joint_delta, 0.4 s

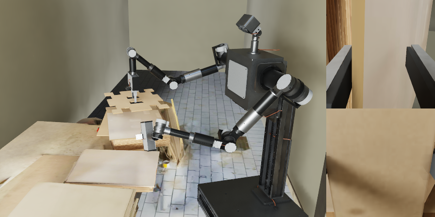R joints 163 -86 -91 -57 3 131 -4, 687 -338 238, -2 0 -100, 4 -100 -1, 59. L joints -124 -105 100 -69 -56 79 -22, 701 3 135, 8 -92 -39, 3 -38 92, 27. Torso joints 530. Base. Camera 1004 1675 913, -23 -91 -34, -97 24 0

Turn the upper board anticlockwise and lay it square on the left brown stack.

R500500500500500500500481 L509525498524372463569473 B500500500
